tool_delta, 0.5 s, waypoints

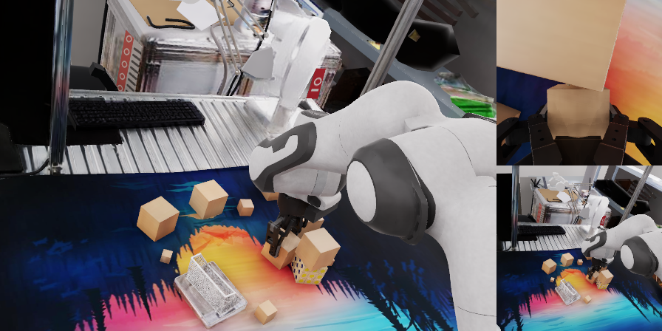R 317 779 828, 12 99 -11, -68 0 -74, 57. Camera 822, 17 57 80, 96 -29 0

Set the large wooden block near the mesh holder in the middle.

R476516471497500516460
